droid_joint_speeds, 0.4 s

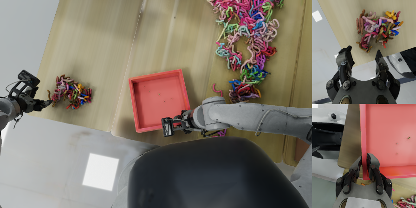R joints -20 -40 -11 -117 -39 -16 47, 257 -68 69, -2 42 -91, 100 4 0, 13. L joints 71 -23 -67 -77 34 -41 -37, 427 472 105, 39 -30 -87, -62 -79 -1, 64. Camera 197 33 1025, 16 -2 -99, -12 -99 0

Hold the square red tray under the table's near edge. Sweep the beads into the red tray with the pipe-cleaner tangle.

[-0.25, -0.03, 0.10, 0.19, -0.20, -0.03, -0.12, 1.00, -0.04, 0.03, 0.08, 0.00, -0.02, 0.02, 0.04, 0.47]
